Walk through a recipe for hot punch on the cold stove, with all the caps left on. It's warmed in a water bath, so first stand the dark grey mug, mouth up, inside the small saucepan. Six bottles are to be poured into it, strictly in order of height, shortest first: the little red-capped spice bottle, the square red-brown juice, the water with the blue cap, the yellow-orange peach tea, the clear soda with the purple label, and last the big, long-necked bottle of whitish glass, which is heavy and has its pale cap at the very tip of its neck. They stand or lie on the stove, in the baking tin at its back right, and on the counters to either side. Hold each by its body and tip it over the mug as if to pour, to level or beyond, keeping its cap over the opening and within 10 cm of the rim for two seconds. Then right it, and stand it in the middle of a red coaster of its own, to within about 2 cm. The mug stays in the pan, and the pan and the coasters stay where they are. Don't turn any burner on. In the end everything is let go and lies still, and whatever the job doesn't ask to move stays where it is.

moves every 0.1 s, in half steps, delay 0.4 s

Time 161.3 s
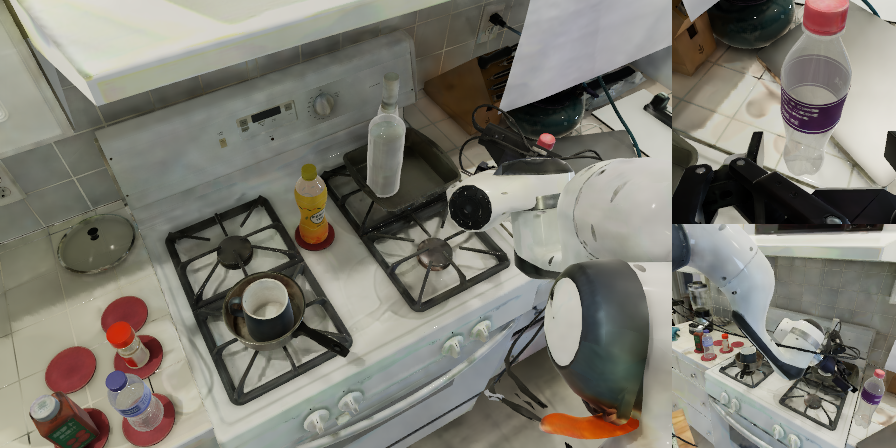C552 R595694426553554565578499438086e569593292

R530534540
R538542557
R542548568
R536538562
R534536559
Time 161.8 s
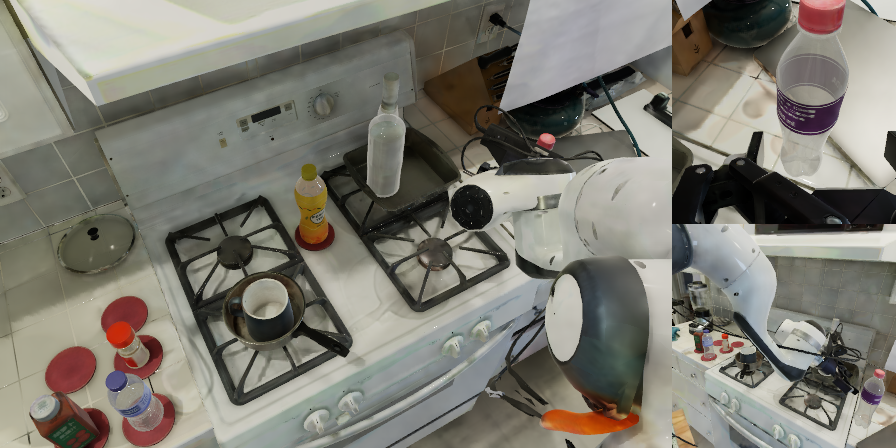C552 R597696427553555565577499437086e569593294

R529532553505496501500
R523526547505496501500
R518522543505496501500
R515518538506498503500
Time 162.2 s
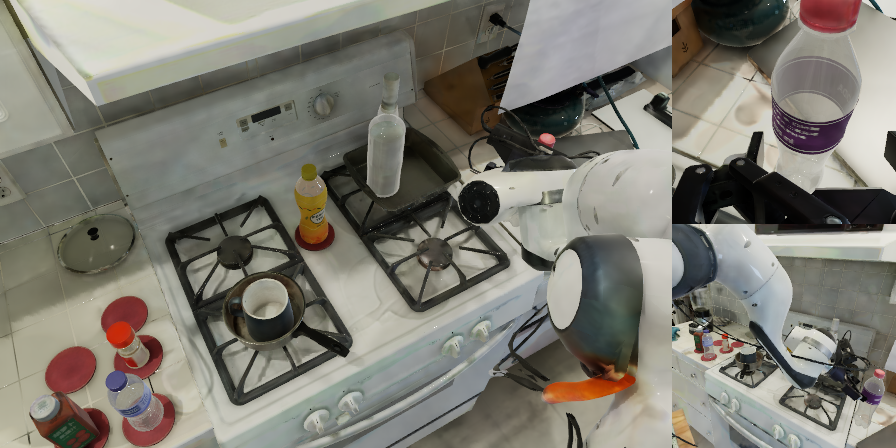C552 R603702434554555563577498436086e573598302

R512516532506496503500
R508510525506496503500
R504508519505496501500
R499504514504496502500
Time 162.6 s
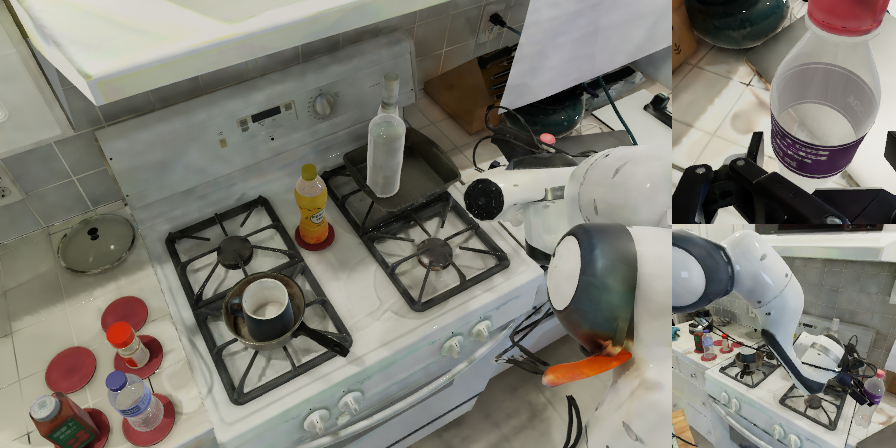C552 R606705438554555564577497437086e575601307

R497502511505498504500
R497502511505498504500
R496502509504498502500
R496504509504496502460
